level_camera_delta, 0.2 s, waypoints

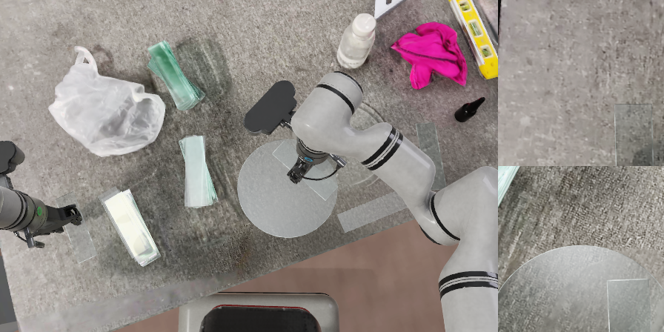R 89 844 197, 0 100 0, 68 0 73, 37. L -363 839 91, 0 100 1, 91 0 41, 28. Camera 880, -2 97 23, 100 2 0

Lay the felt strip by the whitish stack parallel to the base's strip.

R502501503500505500490 L503507498498499500499
